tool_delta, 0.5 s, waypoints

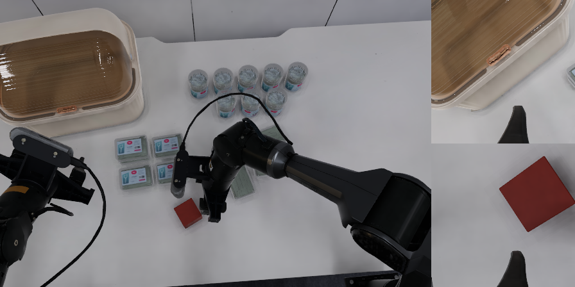R -18 743 148, -24 94 -22, 3 24 97, 64. L -283 586 190, -3 68 73, 87 37 -31, 65. Camera 845, 0 94 34, 100 0 0

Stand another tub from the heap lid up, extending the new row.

R462525475512505576499 L500500500500500500501
